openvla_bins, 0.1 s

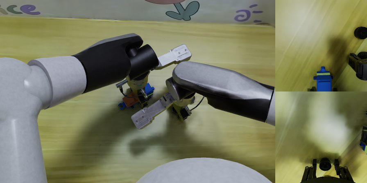R 118 53 1104, 0 29 96, -50 -83 25, 41. L 0 10 1103, 1 31 95, 51 82 -27, 46. Camera 1087, 0 -29 -96

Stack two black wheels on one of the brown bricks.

128 128 128 128 128 128 147 129 127 127 128 129 128 171
